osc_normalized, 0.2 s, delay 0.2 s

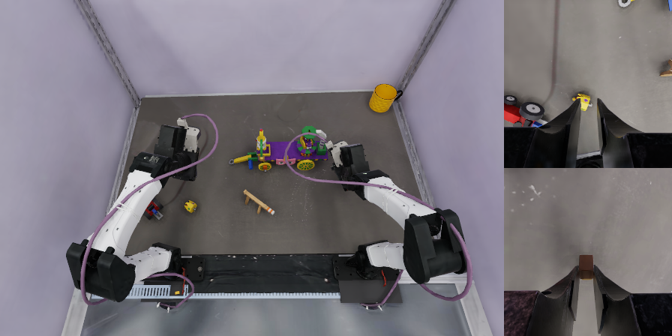R 290 -291 57, 59 -11 -80, 30 -89 34, 16. L 269 237 171, 55 -13 -83, -24 -97 0, 17. Camera -162 12 954, 49 4 -87, 0 -100 -4

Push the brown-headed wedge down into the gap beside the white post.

[0.079, 0.111, 0.143, 0.112, -0.262, -0.012, 1.00, 0.000, 0.000, 0.000, 0.000, 0.000, 0.000, 0.63]
